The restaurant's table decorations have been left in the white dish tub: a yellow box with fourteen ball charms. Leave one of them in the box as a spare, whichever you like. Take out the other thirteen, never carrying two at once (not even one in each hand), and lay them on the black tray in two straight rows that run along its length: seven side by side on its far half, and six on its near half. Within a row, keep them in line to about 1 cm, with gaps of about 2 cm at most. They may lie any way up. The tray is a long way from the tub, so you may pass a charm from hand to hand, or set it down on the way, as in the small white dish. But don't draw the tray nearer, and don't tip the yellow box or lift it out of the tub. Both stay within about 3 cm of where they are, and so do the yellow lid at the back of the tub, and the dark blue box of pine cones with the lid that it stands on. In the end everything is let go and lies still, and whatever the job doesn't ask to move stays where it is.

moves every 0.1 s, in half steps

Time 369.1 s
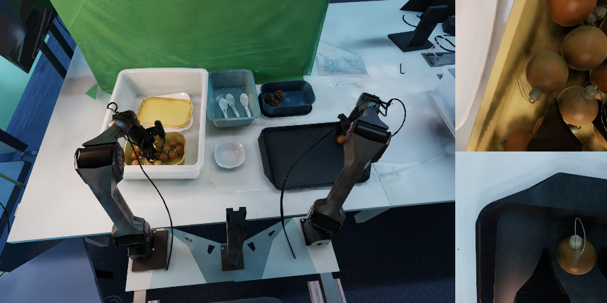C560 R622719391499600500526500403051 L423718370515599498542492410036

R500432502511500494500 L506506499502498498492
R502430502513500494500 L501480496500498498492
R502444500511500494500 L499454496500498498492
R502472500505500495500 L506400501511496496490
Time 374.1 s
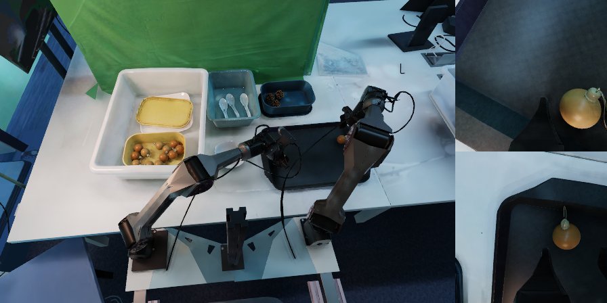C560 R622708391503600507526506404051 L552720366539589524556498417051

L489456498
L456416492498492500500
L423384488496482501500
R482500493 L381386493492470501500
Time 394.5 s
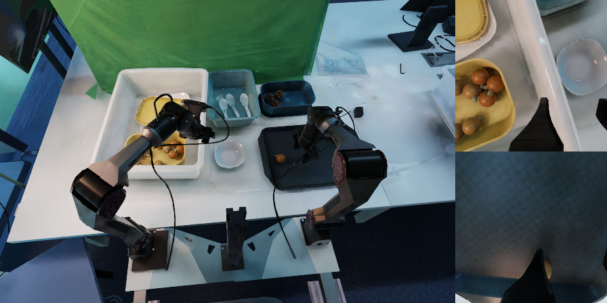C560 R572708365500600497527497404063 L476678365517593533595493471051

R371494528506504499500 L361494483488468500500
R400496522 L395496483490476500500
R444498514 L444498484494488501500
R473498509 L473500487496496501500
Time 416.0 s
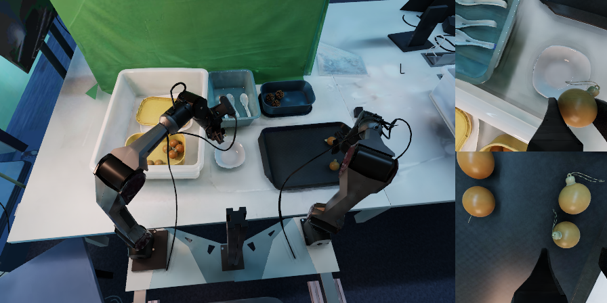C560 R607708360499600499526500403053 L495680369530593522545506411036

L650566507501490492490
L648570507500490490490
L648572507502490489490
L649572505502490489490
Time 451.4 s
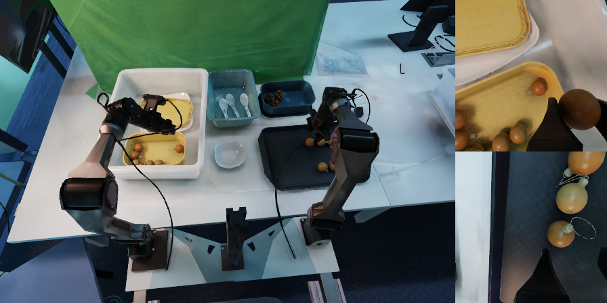C560 R588707387500600500525500403051 L450680374535588533591478464036

L649476491507522507490
L655480494507522507490
L656496498508522509490
L658514499508522509490
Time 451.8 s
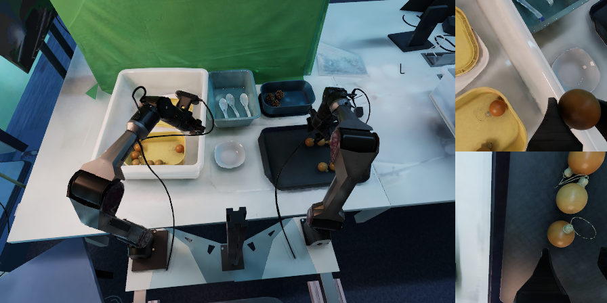C560 R588707387500600500525500403051 L476675371536588531585483450036

L658534499508522509490
L658546499507522507490
L655560500509522506490
L653570500509522506490
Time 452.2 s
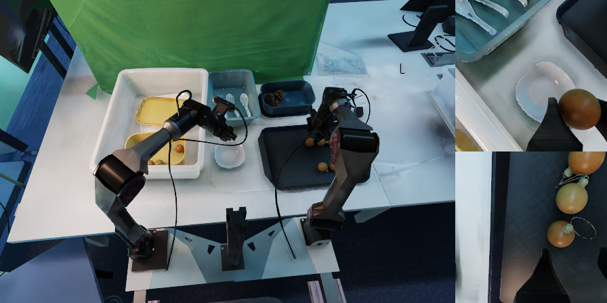C560 R588707387500600500525500403051 L502683369537589528577487438036

L653574500509524506490
L653576500509524506490
L652576496509524504490
L652576496511524504490
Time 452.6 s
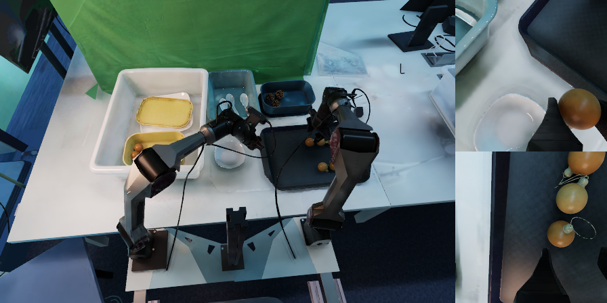C560 R588707387500600500525500403051 L527695368538589525567492427036

L650584495511524504490
L645590494509526506490
L615606493507520507490
L584618491505514507490
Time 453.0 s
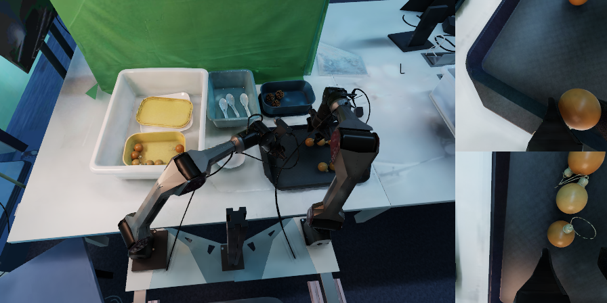C560 R588707387500600500525500403051 L549710367539589524558496419036

L544600494503508506490
L524572500504504501490
L515536503506502499517
L511518502506502499517
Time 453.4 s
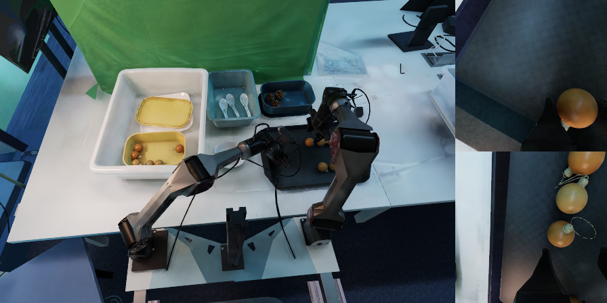C560 R588707387500600500525500403051 L552719367539589524556497417046

L506516499504502501510
L506516497
L506516497
L506516497
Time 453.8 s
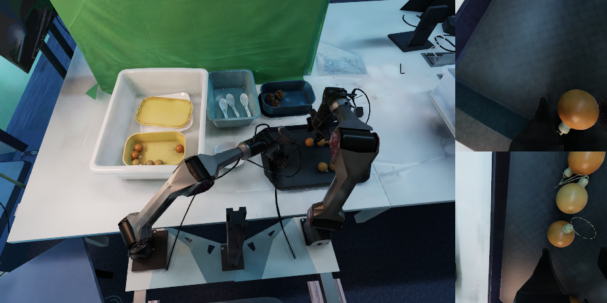C560 R588707387500600500525500403051 L553720367538589524556498417051

L499488494
L493458493
L458416492498490500500
L423380488494480501500
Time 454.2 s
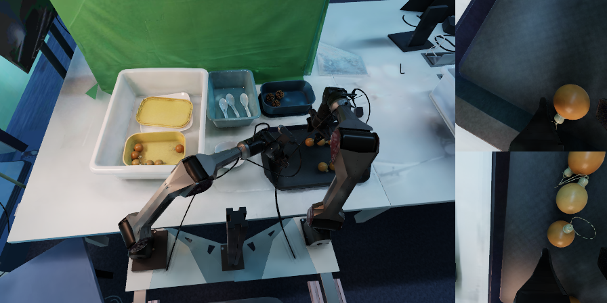C560 R588707387500600500525500403051 L552717366538589524556499417051

L380382492492470499500
L353400497492462499500
L334422504490456502500
L332428506492456501500
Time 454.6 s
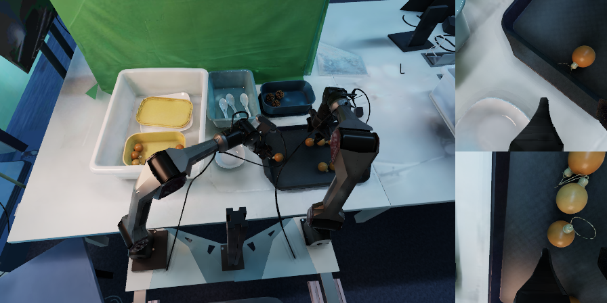C560 R588707387500600500525500403051 L528697364532591528572495431051

L336426504492456501500
L333426500490456502500
R480500489 L329434499490456502500
R460500479 L326440495488458502500
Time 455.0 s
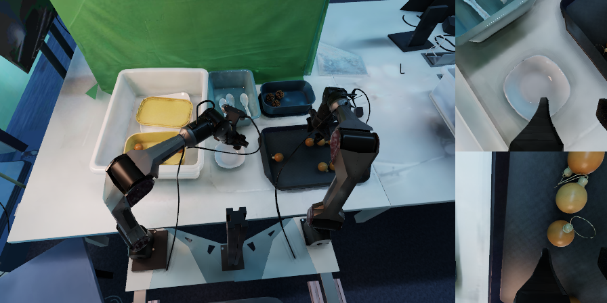C560 R586707386500600500525500403051 L502684365525592531587493451051

R414502455500500500508 L324454492488458502500
R379504439500500500508 L323464488488458502500
R361506430500500500509 L324478484486458503500
R357504431502502500505 L326488483486458503500
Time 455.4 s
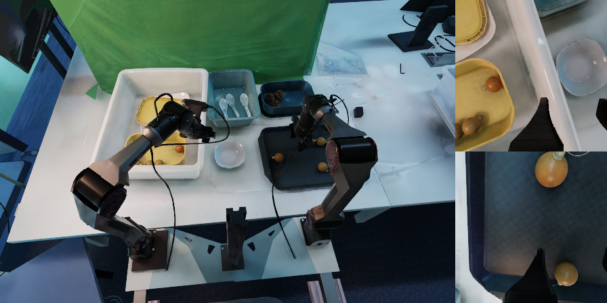C560 R566707376500600498526498404062 L473678365516593532596492474051

R388504443502502500505 L359494483488466502500
R417504458 L393496483490476500500
R460506479 L440498485494488499500
R486506490 L473500487496496499500
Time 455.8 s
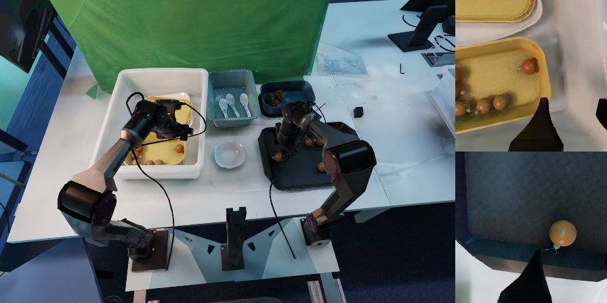C560 R552707369499600498526499403066 L457677365511594531599492488051

R502504498 L490500488
R504504499 L496500489
R504504499 L496500489
R504504499 L496500489
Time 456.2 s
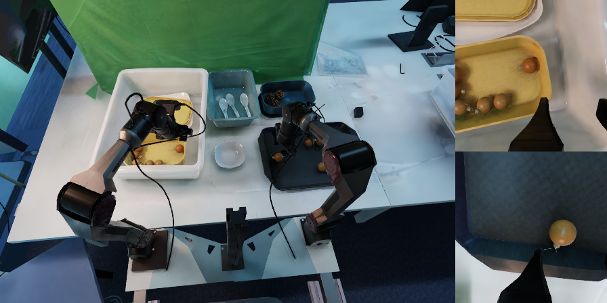C560 R552707369500600499525499403066 L457677364512594531599492488051

R504504499 L496500491
L497500494
hold
hold
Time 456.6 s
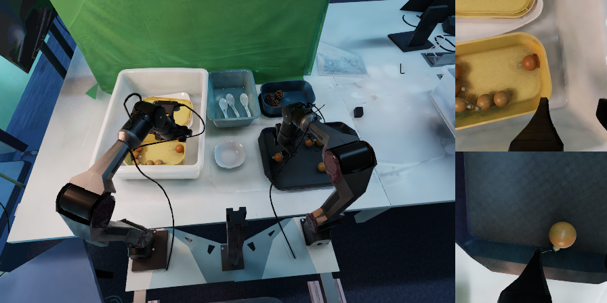C560 R553707369500600499526499403066 L456677363512595530599491488051

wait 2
R498518502 L496510509495476495500
R499534504 L491522516490454490500
R499564504 L486534523485430484500
R501588504 L485542527483420483500
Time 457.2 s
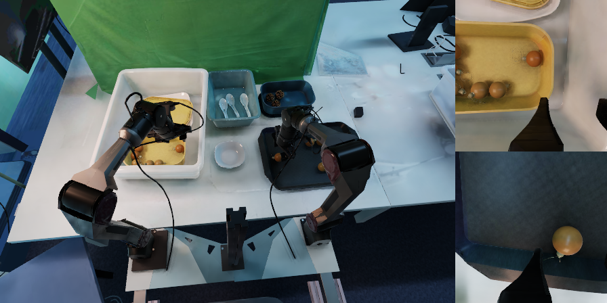C560 R553711369500600500526500403066 L455679364511595528599487507051

R500578502498500500490 L485544531483416483500
R498558502498500500490 L488544533485414483500
R498530502498500500466 L488542537487414482500
R498516500498500500470 L488540537487414482500
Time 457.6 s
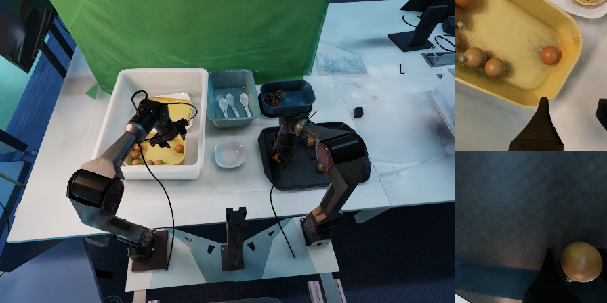C560 R553721370500600501525501403040 L452687367506598520579483559051

R498510498498500500484 L490540536489414482500
R499508496498500500492 L492542536489414482500
R503482493496500501492 L494542534487412482500
R509456492496500501492 L494544534487412482500
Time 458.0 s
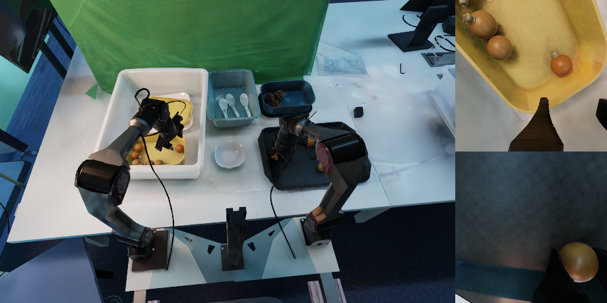C560 R553721370500600501525501403036 L450693371506599515547484587051

R556444473 L494546532487414482500
R604438456 L495546529486414480500
R641464439 L497546527491432485500
R655490427 L497544527494450489500
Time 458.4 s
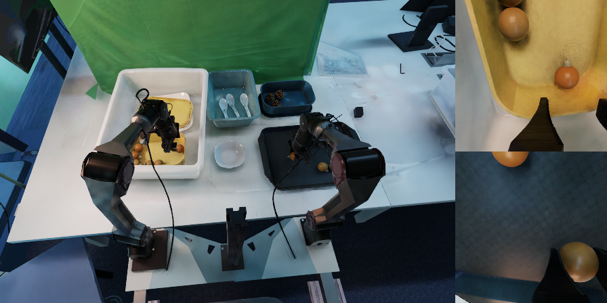C560 R571712364500600501525501403036 L448701375509599509498491600051

R617520440 L498532521499474494500
R576536460 L499520514500486498500
R534528484 L501512508
R514514499 L501512506
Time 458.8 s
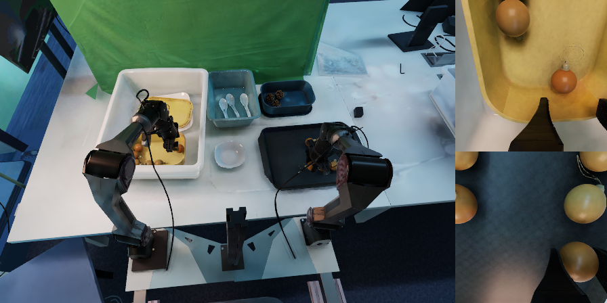C560 R583716357501600499526499404036 L448703376510599510490491599051

R503504504 L501512506
L501512506
L501508504
L498504502
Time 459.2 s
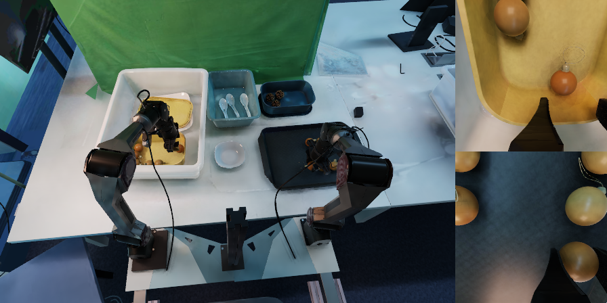C560 R584717357500600499527499404036 L448704377510599510489491599051

hold
hold
hold
hold
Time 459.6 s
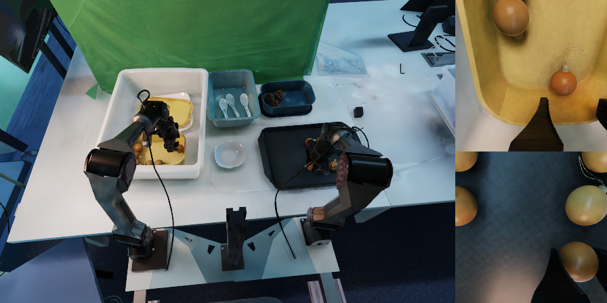C560 R583717357499600499526499403036 L448704377510599510489491599051

hold
R502516502 L502518502
R505532503 L502538502
R504530501 L503562506
R502522500 L507578507
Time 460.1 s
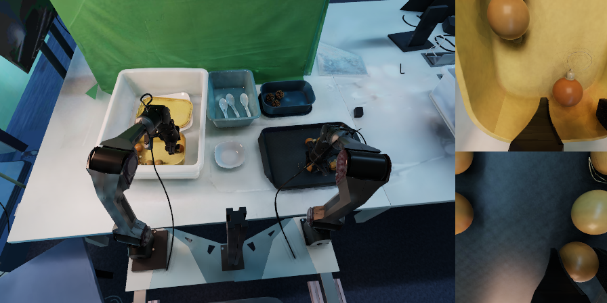C560 R584721357499600499526499403036 L448711377509599510488492599051

R500510498500500498517 L507566507
R500506498500500498517 L507548505
R499490496500500500510 L509524502502504498475
R497476496 L508508501502504498475
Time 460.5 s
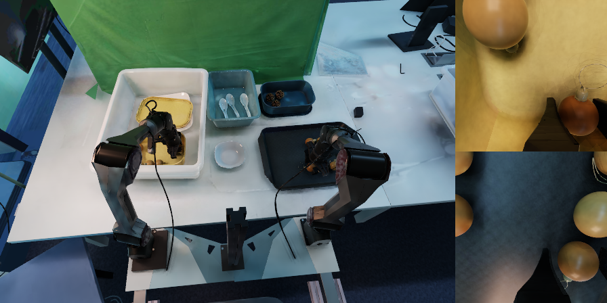C560 R584721358499600500526500403051 L448719378509599510488491599037

R497448496 L508502499500504498488
R500420498 L508502499500502500492
R500424498 L505476495500502500492
R501438494 L503452493500502498492
